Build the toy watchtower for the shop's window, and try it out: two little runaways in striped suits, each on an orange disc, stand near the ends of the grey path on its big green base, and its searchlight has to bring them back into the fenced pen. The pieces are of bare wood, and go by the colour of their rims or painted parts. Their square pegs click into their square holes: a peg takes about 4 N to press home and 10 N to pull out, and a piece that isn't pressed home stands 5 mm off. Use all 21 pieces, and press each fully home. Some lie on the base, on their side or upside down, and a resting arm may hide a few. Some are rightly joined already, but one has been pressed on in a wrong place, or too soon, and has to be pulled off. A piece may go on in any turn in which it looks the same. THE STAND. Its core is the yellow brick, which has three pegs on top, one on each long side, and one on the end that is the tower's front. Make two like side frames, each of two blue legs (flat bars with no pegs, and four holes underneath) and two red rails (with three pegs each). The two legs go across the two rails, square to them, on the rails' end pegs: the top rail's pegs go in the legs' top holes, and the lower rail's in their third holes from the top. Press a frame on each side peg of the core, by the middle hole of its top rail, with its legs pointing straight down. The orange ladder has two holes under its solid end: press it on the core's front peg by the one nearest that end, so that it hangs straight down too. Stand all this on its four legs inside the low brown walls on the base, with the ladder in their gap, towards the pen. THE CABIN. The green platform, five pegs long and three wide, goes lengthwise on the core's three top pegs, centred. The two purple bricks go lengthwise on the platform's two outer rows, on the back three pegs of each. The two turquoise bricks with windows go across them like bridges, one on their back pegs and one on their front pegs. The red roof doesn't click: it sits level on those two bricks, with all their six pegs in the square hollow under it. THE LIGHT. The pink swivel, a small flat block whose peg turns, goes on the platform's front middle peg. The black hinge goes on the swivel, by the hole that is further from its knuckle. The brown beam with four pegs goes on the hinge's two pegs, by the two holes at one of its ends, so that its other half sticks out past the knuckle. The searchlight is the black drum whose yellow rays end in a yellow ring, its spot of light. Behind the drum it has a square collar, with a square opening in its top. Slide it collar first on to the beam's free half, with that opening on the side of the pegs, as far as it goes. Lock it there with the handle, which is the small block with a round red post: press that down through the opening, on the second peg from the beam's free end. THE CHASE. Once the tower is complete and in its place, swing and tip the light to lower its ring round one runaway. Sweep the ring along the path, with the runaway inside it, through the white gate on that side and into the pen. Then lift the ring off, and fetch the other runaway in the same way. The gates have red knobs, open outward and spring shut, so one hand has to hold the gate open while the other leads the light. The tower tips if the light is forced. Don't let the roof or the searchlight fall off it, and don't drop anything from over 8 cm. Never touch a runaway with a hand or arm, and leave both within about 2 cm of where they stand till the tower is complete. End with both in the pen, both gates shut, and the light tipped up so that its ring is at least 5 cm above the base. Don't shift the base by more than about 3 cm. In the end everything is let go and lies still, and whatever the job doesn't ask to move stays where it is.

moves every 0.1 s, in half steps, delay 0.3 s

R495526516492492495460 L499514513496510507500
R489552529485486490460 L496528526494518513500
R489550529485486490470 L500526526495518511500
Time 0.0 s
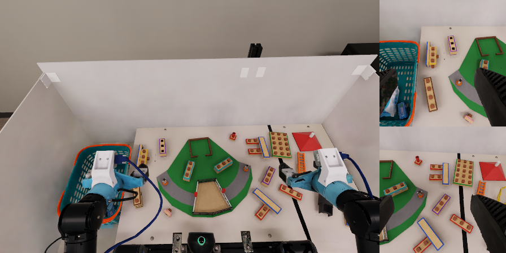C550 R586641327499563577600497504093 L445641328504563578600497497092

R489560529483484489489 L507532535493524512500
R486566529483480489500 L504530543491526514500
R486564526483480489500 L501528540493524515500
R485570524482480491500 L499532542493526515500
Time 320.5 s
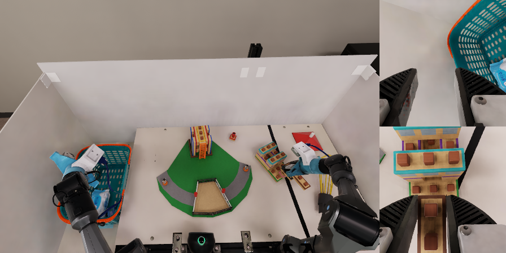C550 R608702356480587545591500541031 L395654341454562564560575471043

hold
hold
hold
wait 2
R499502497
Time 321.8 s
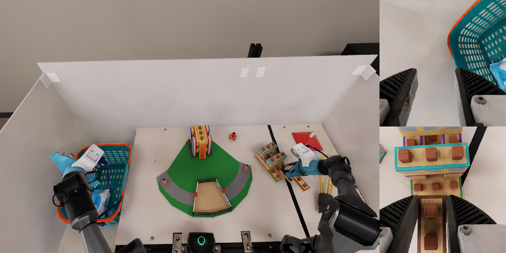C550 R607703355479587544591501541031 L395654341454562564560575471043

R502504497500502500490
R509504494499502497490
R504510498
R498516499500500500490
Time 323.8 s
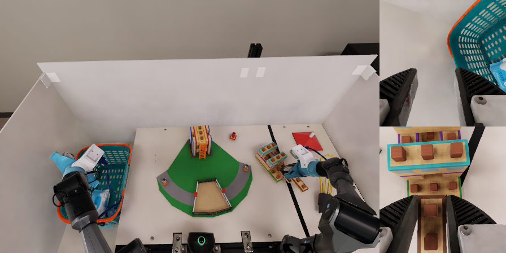C550 R608706355480587545592501539031 L395654341454562564560575471043

hold
hold
hold
hold
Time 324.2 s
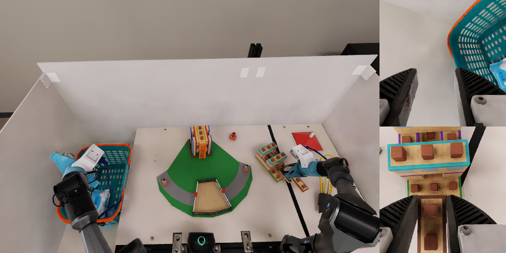C550 R608706355479587544592501540031 L395654341454562564560575471043

R501496503
R502492504503500499490
R502492504501514498490
R501494503501528498490
R503494502501542498490
R505494503502546497490
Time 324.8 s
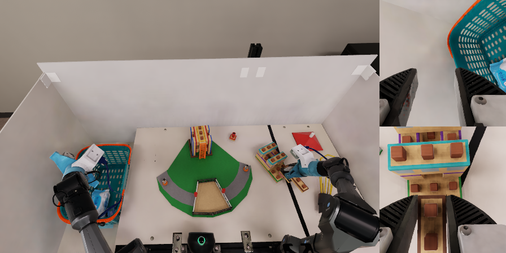C550 R608706355479587544592502540031 L395654341454562564560575471043

R506494501504546498490
R506494501504546498490
R504494500504546498490
R504494500504546498490
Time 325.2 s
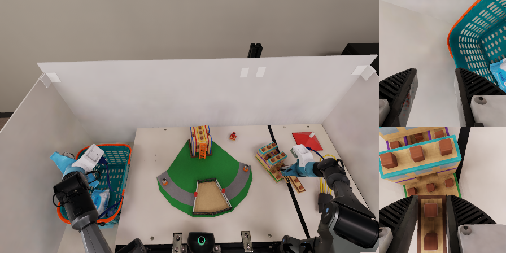C550 R608706355488588547598502521031 L395654341454562564560575471043

R504494500504532498490
R503494499504516498490
R500494500504504498515
R500494500504502498515
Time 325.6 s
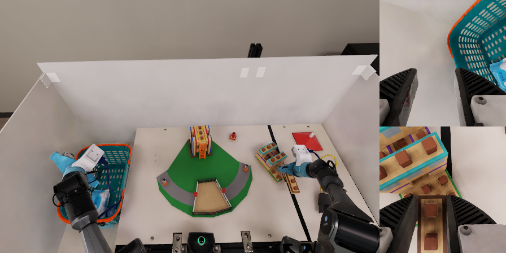C550 R609706355502588548600502493031 L395654341454562564560575471043

R500474500506498499513
R501450503510492499500
R497446508518482502500
R493448515524472503500
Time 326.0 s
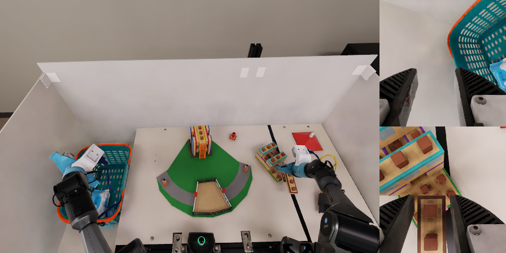C550 R609706355502588548600502492044 L395654341454562564560575471043

R485454524527466505540
R478456531528464504540
R473456540530464505531
R470460545529464506512
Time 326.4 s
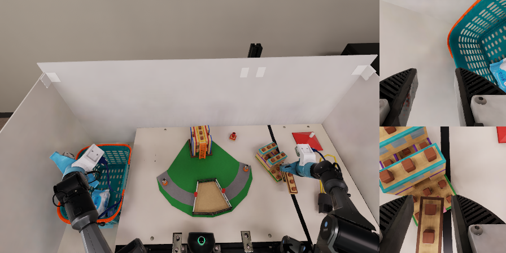C550 R609700356496584554600503502051 L395654341454562564560575471043

R478468536520474506500
R478472531518476504500
R480474528518478504500
R479474527518476504500
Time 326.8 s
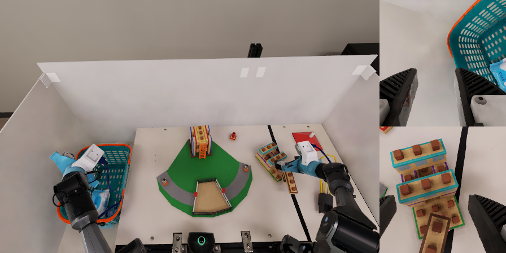C550 R606696361483575564598504521088 L395654341454562564560575471043

R484478521514484504500
R486478519514486504500
R487480518513486506500
R487478520514484504500
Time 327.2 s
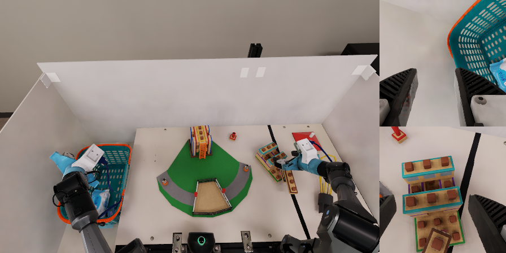C550 R604694365475570567595503532088 L395654341454562564560575471043

R486476519514484504500
R486476519514486504500
R488478516511488505500
R491482511508494503500
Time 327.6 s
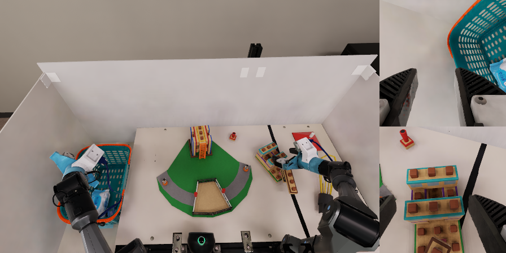C550 R602693367469566568592503539088 L395654341454562564560575471043

R493484507505496503500
R494486506
R494486506
R494486506
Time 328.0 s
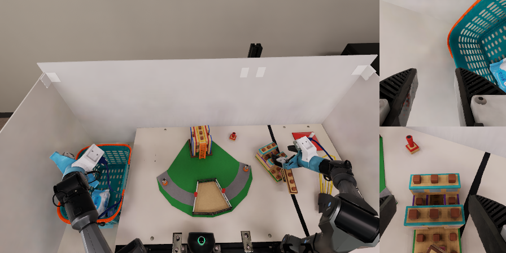C550 R601692369465563569590502544088 L395654341454562564560575471043

R497488505
R498492503
R499496502
hold
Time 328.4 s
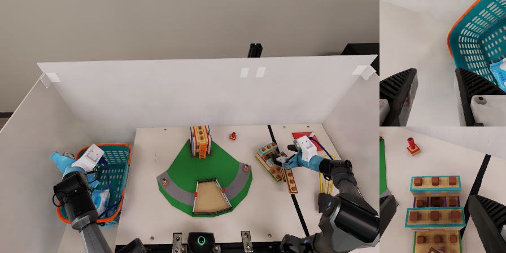C550 R601691369464562569589502545088 L395654341454562564560575471043

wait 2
R498516499
R497530501501500498500
R496534500
R498538496
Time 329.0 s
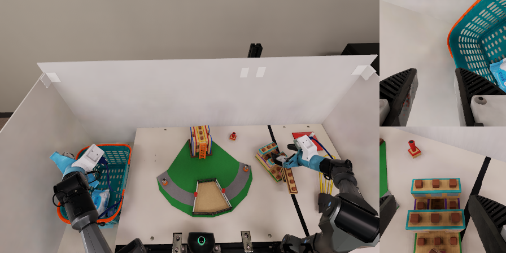C550 R601690370463562570589502545088 L395654341454562564560575471043

R498538496
R498536496
R498534496
R498530496
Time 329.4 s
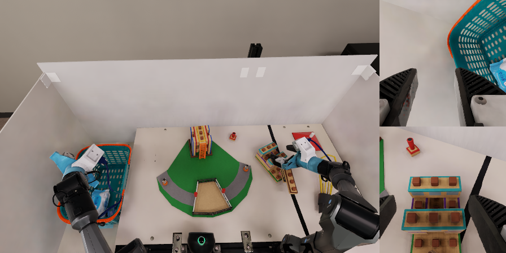C550 R601693370463561571589501545088 L395654341454562564560575471043

R498530496498500499500
R497526493
R497524493
R497522493
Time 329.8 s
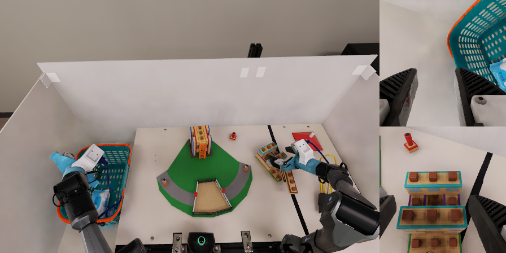C550 R601697370464561571589501545088 L395654341454562564560575471043

R496518495
R496516495
R497514493
R497514493
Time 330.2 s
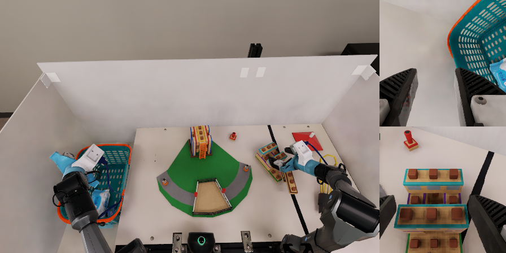C550 R601699370464560571589500546088 L395654341454562564560575471043

R495514492
R495514492
R497510493496500500460
R498506496498500499460
R498504499498500499460
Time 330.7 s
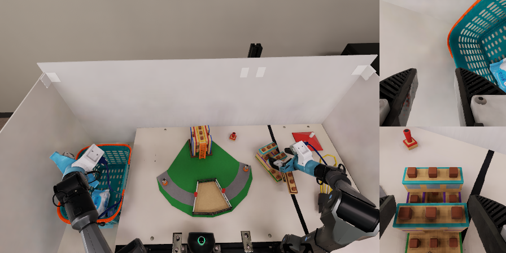C550 R601700370464561571589500545088 L395654341454562564560575471043

R498504499498500499460
R498502499498500499460
hold
hold
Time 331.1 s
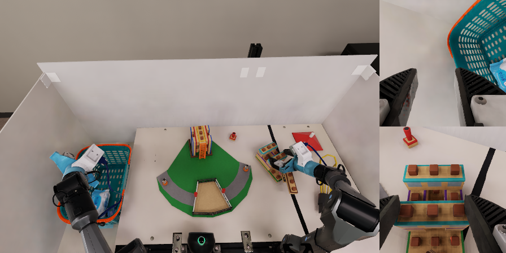C550 R601700370464561571589501545077 L395654341454562564560575471043

hold
hold
hold
R498472499 L526510512507502500500
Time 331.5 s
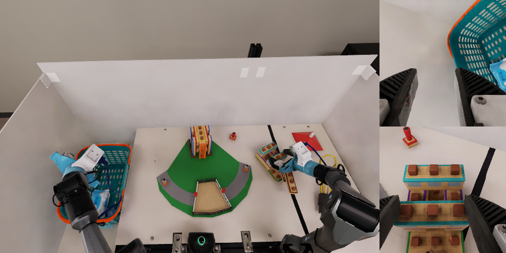C550 R600700370464561571589501545077 L395654341454562564560575471043

R500442500501502498490 L553518521514504500500
R499430502 L558520524516506501500
R495406508506504501490 L555518525519510500500
R489384517511506502490 L555516525522516499500
R484368518512506503490 L563518528523520498500
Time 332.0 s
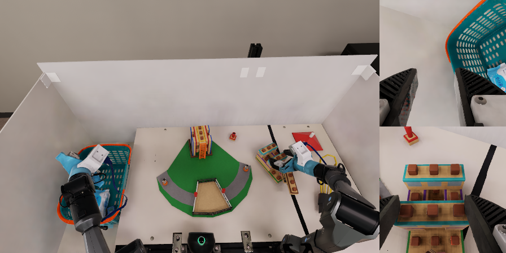C550 R600699368465564568589501545077 L399656343455559567560575473043

R485390517511504505490 L547512523518516497500
R484394514511504505490 L553512524519516496500
R482390514510504504490 L563516528521518492500
R479376515511506502490 L575522531522520491500
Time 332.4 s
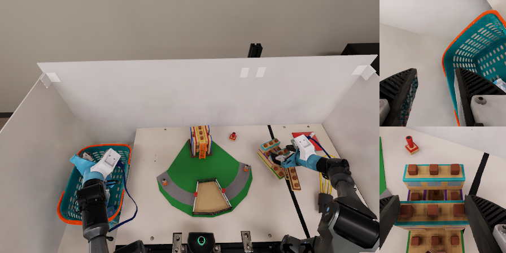C550 R599688369468565569591500542077 L408659346461552576558578476043

R483390513512506503490 L558516524519516493500
R481390512512506503490 L556514523517516492500
R481386512511506502490 L561516527516518489500
R478374512511508502490 L574520530516522486500
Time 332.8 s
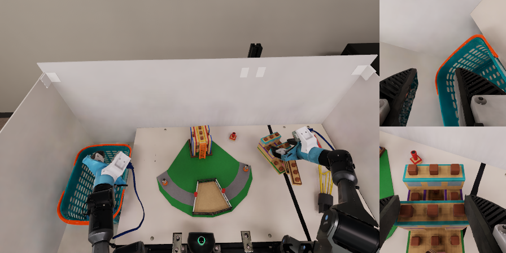C550 R597677370469565570592501540077 L418663351471546584559578478043

R484388511512508503490 L559516523512518489500
R474392512512508503490 L558520524511518486500
R460394515513508501490 L564526526510518480500
R451386519513510501490 L574532530509522478500
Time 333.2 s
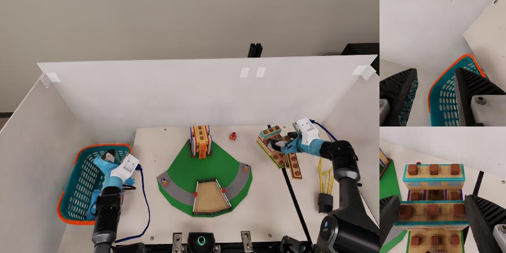C550 R593666372471565570593501538077 L427665354481540590560577479043

R463400514515510502490 L556526523504516482500
R457414520515510502490 L554524522503516481500
R442426525515510502490 L559528523503520481500
R430428532515512502490 L571530526503524476500
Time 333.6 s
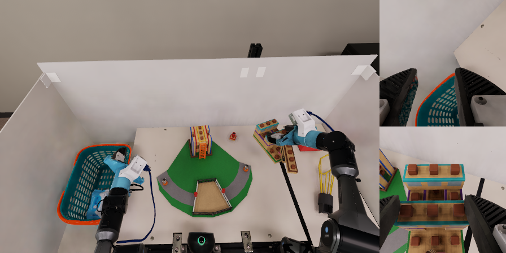C550 R586657374472566570593501536077 L437668358493535593565573477043

R451432529517512503490 L557526519502520482500
R451438533517512503490 L558524517500520481500
R446442537518512504490 L559526518498520477500
R433440543518514504490 L567530521497520475500
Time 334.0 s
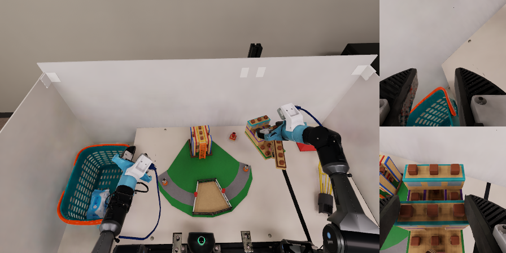C550 R575653376475567570594501533077 L445671362505533594570566473043

R448438534520512506490 L555524513496518481500
R447436535520510506490 L553524514496516481500
R442436537520510506490 L554524515495516478500
R431434542520510506490 L561526519494520475500
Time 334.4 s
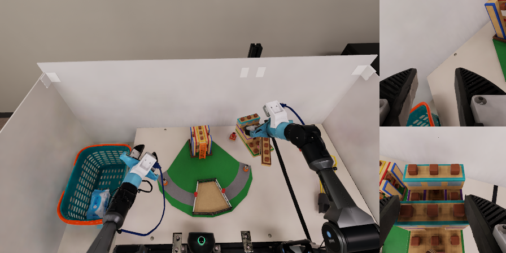C550 R565654379479568570596500530077 L454674365517532593574558466043

R445436534521510508490 L550516515497516479500
R445436534521508508490 L550512515497516479500
R438436534519508507490 L553512517495516478500
R430434541519510507490 L559516518494520475500
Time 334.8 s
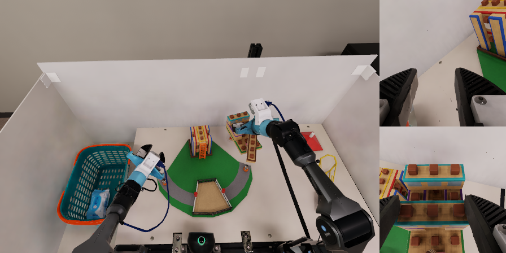C550 R554654383482568571597498526077 L461679368528532590577548459043

R446436530516508508490 L548514514496516481500
R446440530516508508490 L549514512494516480500
R441440529515508507490 L551514513493516477500
R433438536516510508490 L559516516491516473500
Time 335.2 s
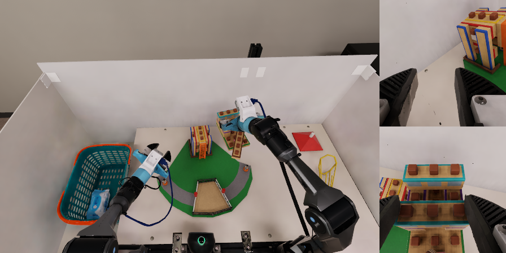C550 R542653387485567573597498523077 L468681370538531587579538452043

R448438526515508510490 L546512510494514480500
R448440526515508510490 L545512512494514480500
R444440529515508507490 L549514512492516479500
R438440534515508507490 L553516514492518476500
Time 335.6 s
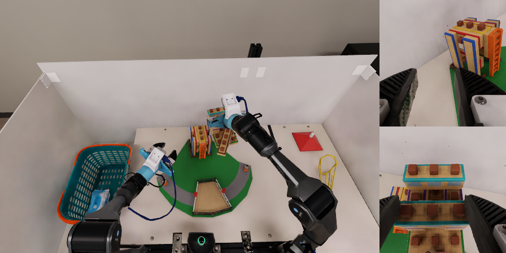C550 R531653391488567573598497519077 L475683373547529583579526445043

R454442525515506507490 L544512509494514480500
R461452520514506509490 L541510507493516481500
R472458518514508509490 L538510507493516481500
R477460521514510509490 L535510508492516483500
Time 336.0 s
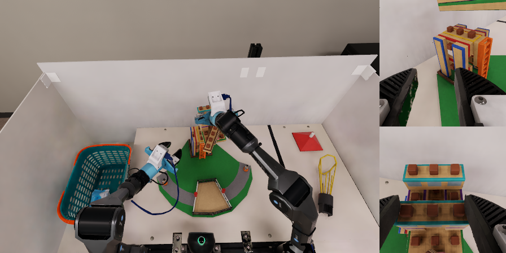C550 R520654395490566574599496516077 L481686375556527579578515439043

R481460519514510509490 L532510506493514484500
R488454516514508509490 L524508503494512487500
R500454512515504510490 L516506501495508492500
R508452510516504508490 L510502499498506496500
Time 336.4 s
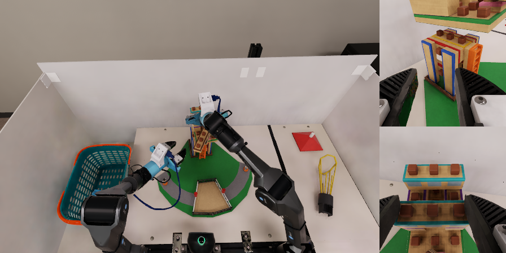C550 R511658397493567574599496513077 L487687377565524573574504433043

R512452510516502508490 L504502500
R511450509516502508490 L503504499
R509446508517500511490 L503504499
R509444508517500511490
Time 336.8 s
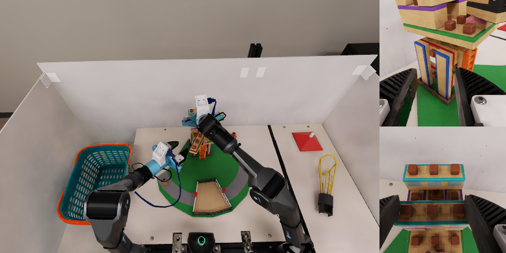C550 R510661398495567574599495511077 L489688377567523570572501431043

R508438510517500511490
R510434511517500511490
R511434509515500510490
R511434509515500510490
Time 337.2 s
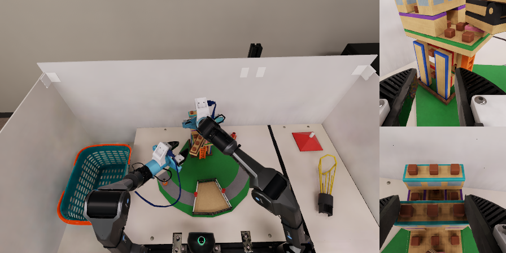C550 R510664398495567574599495511077 L489688377568523570571501430043

R511434509515502510490
R511434509515502510490
R509440508514502509490
R506454506510500506490
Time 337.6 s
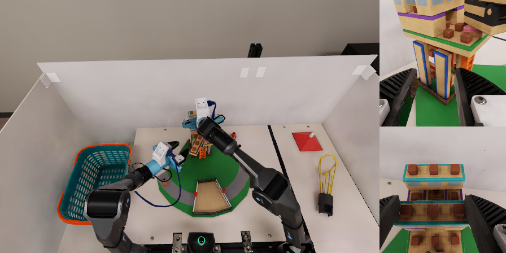C550 R510664398494566575599496512077 L489688377568523570571501430043

R504472505507500504490
R502490504
R502502504
R502506501
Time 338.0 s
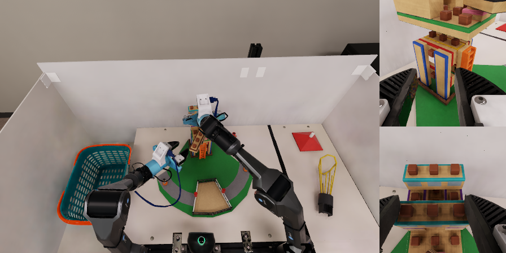C550 R510656398492562578599499511077 L489688377568523570571501430043

R502506501
R500506500
R500504500
R500504500
R500504500
R500504500
R500504500
R500504500
R502516501
R502526504
R502532504
R505526503499500502490
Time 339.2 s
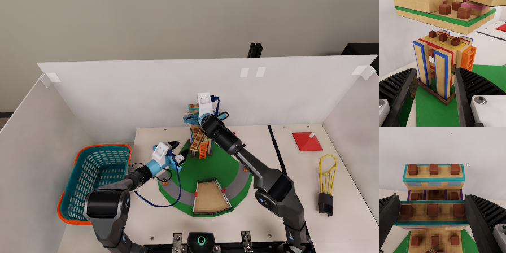C550 R511656399492561579599499511077 L489688377568523570571501430043

R504514500
R504506500
R504502500
R504504500
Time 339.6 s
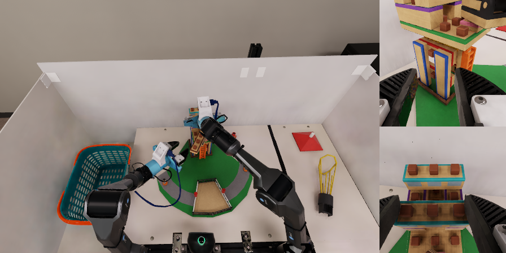C550 R511662399492563577599499511077 L489688377568523570571501430043

R504504500
hold
R503496499
R502496497
